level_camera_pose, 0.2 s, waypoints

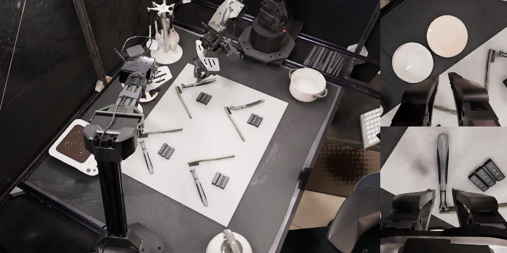R 28 947 850, -23 97 -9, 25 -3 -97, 21. L -136 903 737, -9 96 27, 90 -4 43, 13. Camera 989, 0 83 56, 100 0 0
R507737462477597491525497403021 L466726434491596527590496543013

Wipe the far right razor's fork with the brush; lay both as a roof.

R507737462477597491525497403022 L463724433491596528590496544014
